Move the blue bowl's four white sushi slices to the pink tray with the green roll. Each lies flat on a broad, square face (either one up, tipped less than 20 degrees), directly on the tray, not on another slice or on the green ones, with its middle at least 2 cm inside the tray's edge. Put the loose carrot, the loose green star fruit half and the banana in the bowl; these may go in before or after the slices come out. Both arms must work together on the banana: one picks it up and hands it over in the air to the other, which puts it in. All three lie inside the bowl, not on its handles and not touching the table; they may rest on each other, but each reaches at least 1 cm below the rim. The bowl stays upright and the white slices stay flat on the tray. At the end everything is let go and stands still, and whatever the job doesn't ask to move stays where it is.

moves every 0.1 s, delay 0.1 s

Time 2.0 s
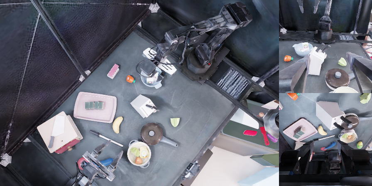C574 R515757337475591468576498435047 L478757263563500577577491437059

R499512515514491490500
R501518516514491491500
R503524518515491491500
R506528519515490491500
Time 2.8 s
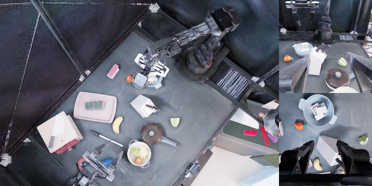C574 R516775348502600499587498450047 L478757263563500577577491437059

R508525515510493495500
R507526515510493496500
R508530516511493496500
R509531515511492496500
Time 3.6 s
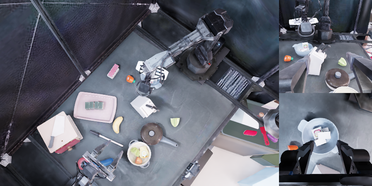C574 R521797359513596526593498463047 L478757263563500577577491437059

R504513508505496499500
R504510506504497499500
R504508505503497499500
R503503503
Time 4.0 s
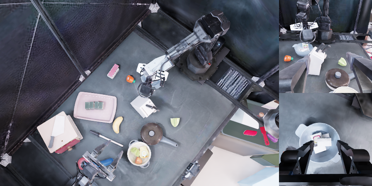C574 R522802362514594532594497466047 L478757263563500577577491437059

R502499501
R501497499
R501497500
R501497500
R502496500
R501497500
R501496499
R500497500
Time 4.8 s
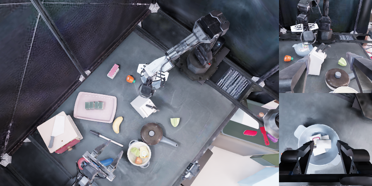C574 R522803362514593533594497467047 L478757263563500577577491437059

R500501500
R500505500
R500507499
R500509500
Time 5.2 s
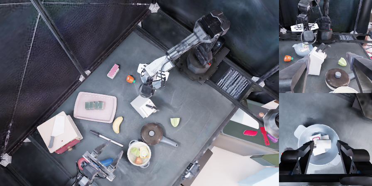C574 R522804362513594532595498467047 L478757263563500577577491437059

R500509499
R500507500
R500505500
R500504501
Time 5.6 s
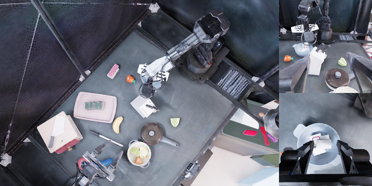C574 R522805362513594532595498468047 L478757263563500577577491437059

R500504500
R500504500
R500502500
hold
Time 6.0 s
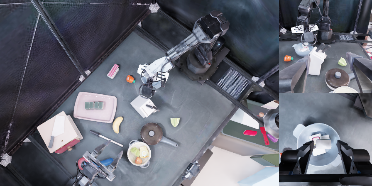C574 R522806362513594532595498468047 L478757263563500577577491437059

hold
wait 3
R500506500
R499513500
R499517500500501501500
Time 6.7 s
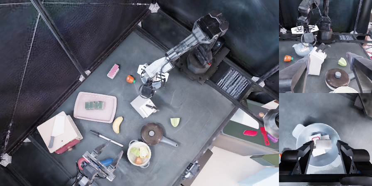C574 R522808362514594532595498467047 L478757263563500577577491437059

R499518500
R499516501
R499515501
R499510501
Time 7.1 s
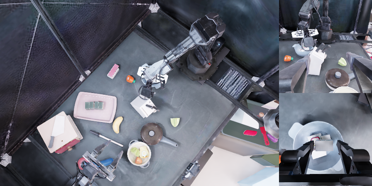C574 R522813362513594532594498467047 L478757263563500577577491437059

R500504501
R500501501501500500471
R500500501501500500471
R501500501500500500482
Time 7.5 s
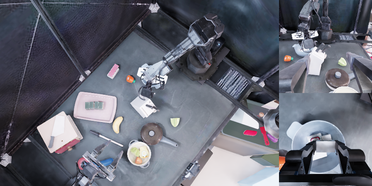C574 R522815362513594533594499467036 L478757263563500577577491437059

R500500500500500500482
R498492499500500501482
R496484498499500502490
R498477499499500501490
R498470499
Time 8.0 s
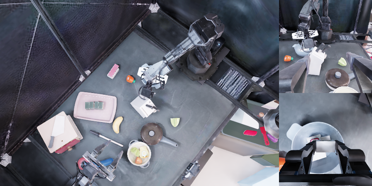C574 R522812362514593534594498466036 L478757263563500577577491437059

R498477499
R497486498
R496492497
R496493497
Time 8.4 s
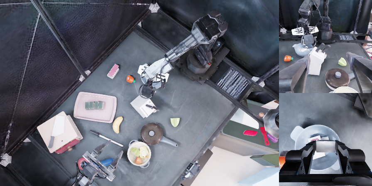C574 R523808362514593534594498466036 L478757263563500577577491437059

R497495498
R498497499
hold
hold
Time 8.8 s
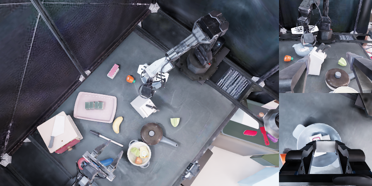C574 R522806362512594533594499467036 L478757263563500577577491437059

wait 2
R489499495497503501490
R479500489494505502490
R468501484492508503490
R464502482491509503490
R464502482490510503490
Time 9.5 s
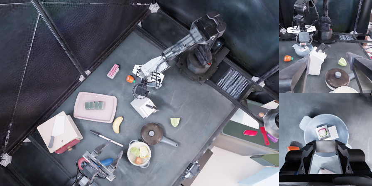C574 R512805357510597523592500460036 L478757263563500577577491437059

R464502481490510504490
R463503481490510504490
R462503481490510505490
R462503480490510506490
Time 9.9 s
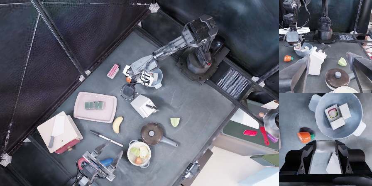C574 R500805350506599510587499450036 L478757263563500577577491437059

R461503480490511506490
R462503480490510506490
R462503480490511506490
R460503480490511507490
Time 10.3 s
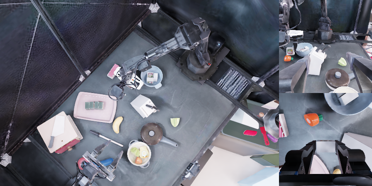C574 R487805343498600497580500441036 L478757263563500577577491437059

R460502480490510508490
R460503480490510508490
R461503481491511508490
R460502481491511508490
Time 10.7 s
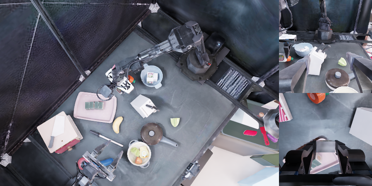C574 R473805336488598487573500432036 L478757263563500577577491437059

R460503480491510508490
R459503481491510509490
R459503481492510509490
R459502480492511510490
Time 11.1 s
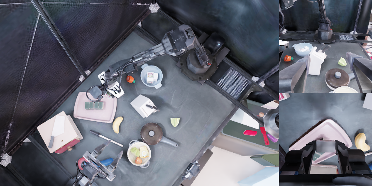C574 R460806330476595480565500424036 L478757263563500577577491437059

R460502480492510510490
R460502479492510510490
R460502478492510511490
R460502477493509511490
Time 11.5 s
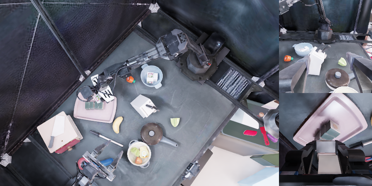C574 R446807325462589476554500416036 L478757263563500577577491437059

R461501475494508511490
R462501475494508512490
R461503476494509512490
R461502475494509512490
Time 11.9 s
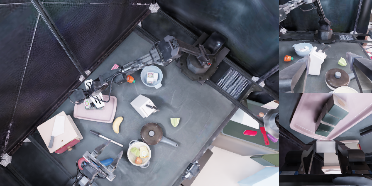C574 R432809318448582475543500410036 L478757263563500577577491437059

R469514478496506510490
R478524480497504508490
R487521485498502505490
R494520490499501503490
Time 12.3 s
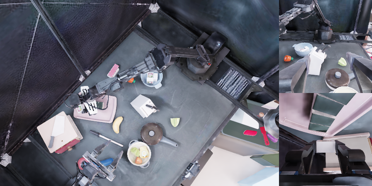C574 R424817313440576476537500407036 L478757263563500577577491437059

R498521493
R500521495
R503520496
R504514497
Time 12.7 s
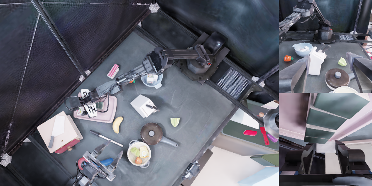C574 R422823312438575476537500407036 L478757263563500577577491437059

R504508497
R504503495500499499514
R503503496500500499511
R503503495500500500508
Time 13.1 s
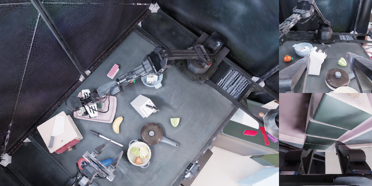C574 R423825312439576476537500407046 L478757263563500577577491437059

R502502496
R501488495
R499475497499499501500
R511465508501501498500
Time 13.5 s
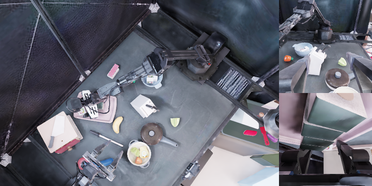C574 R424825311440576476537500407046 L478757263563500577577491437059

R523454516502503495500
R533458521502504494500
R535468522503504493500
R537479522503504492500
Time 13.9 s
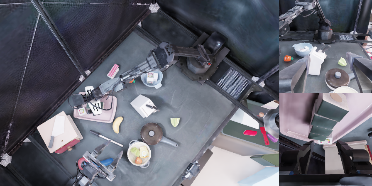C574 R434816316446582481534500406046 L478757263563500577577491437059

R525483515502503495500
R525483515502503495500
R530485517503503493500
R536483520503503492500
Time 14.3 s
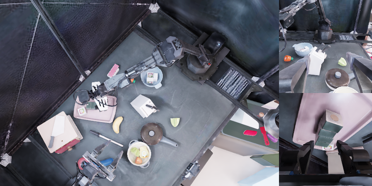C574 R444814322454588486531501405046 L478757263563500577577491437059

R524485514502502496500
R526486515501503495500
R531488517502503493500
R537486520503504492500
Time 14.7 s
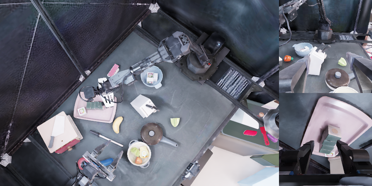C574 R454812327462592490529501404046 L478757263563500577577491437059

R525488515502503495500
R525490516502503494500
R531491518502503492500
R537490521502504491500
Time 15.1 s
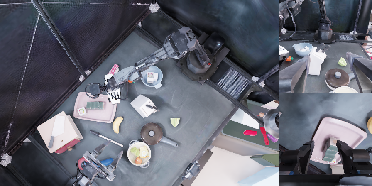C574 R465810331471595494527502404046 L478757263563500577577491437059

R526492516501504494500
R525493517502504494500
R531494521502504492500
R537493524502505491500
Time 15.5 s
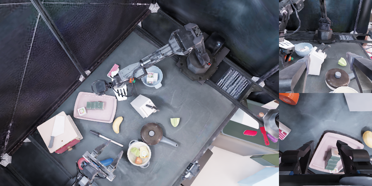C574 R475809336480598497524502403046 L478757263563500577577491437059

R525494519502504494500
R526496518502504493500
R532498520502504491500
R537496523502505490500
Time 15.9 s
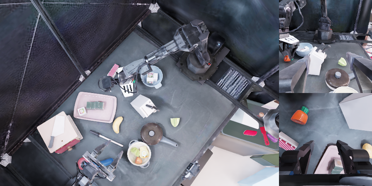C574 R486808341489599500522502402046 L478757263563500577577491437059

R526498518502504493500
R527499517502504493500
R532500520502504492500
R539500522502505490500
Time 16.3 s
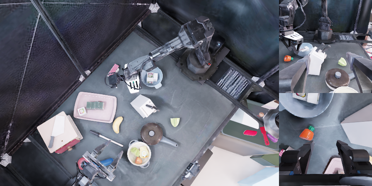C574 R496807346498600502519502402046 L478757263563500577577491437059

R527500518502504492500
R528500518501504492500
R533500519502504491500
R539501523502505489500
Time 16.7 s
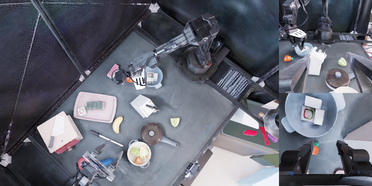C574 R507807351508600503515502401046 L478757263563500577577491437059

R527501517502504492500
R527502516501504492500
R528502516501503492500
R529501517501503492500
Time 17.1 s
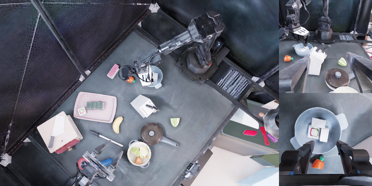C574 R516807356517598504512502401046 L478757263563500577577491437059

R524502515502503493500
R521502512501502494500
R518502510501502495500
R515502510501502495500
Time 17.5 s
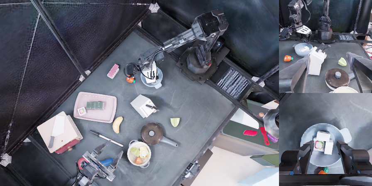C574 R523807360523597505510503401046 L478757263563500577577491437059

R511502508501502496500
R507502506501502497500
R505501504
R504501503
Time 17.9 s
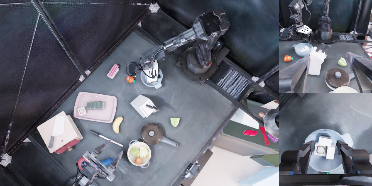C574 R525807361525597505510503401046 L478757263563500577577491437059

R504502504
R503501504
R502501503
R501501502
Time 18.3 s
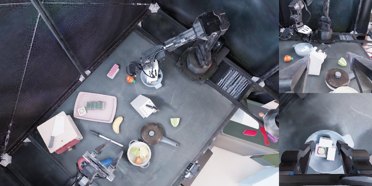C574 R526808361526596505509503400046 L478757263563500577577491437059

hold
R501503500
R500507500
R500508500
R500510500
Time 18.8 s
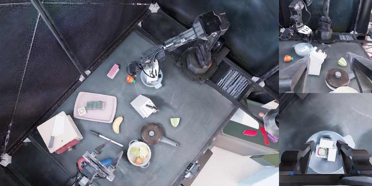C574 R526808361526596505509503400046 L478757263563500577577491437059

R500510500
R500508500
R500505500
R500504500
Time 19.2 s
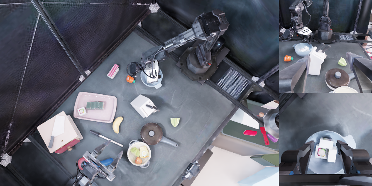C574 R526810361526596505509503400046 L478757263563500577577491437059

R500504500
R501504500
R500504499
R501503500
hold
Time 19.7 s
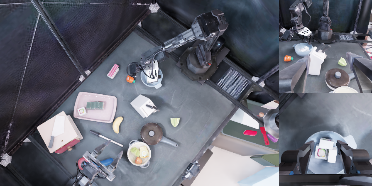C574 R526811361527596505509503400046 L478757263563500577577491437059

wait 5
R498501499500502500500
R497503499500505500500
R497510498500506501500
R497516499499505501500
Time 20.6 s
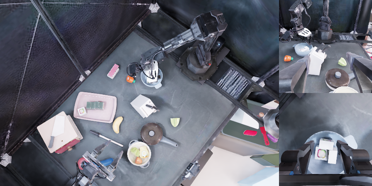C574 R525813361527596505505503400046 L478757263563500577577491437059

R499518499499503500500
R499516500
R500513500
R501512499
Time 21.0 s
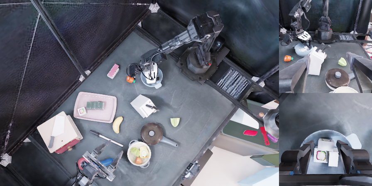C574 R525818361527596503503503400046 L478757263563500577577491437059

R501512500
R500511500
R501507500
R500503500
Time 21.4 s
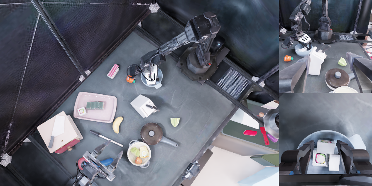C574 R525822361527596503502503400046 L478757263563500577577491437059

R500501500500500500471
R500500500500500500471
R501500500500500500482
R500500500500500500482
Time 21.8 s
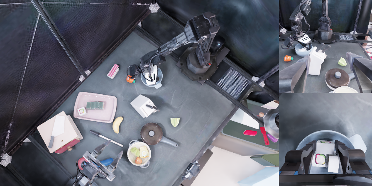C574 R525822361527596503502503400036 L478757263563500577577491437059

R498492499500500501482
R495485498500500502490
R493479498499500503490
R489474497499500505490
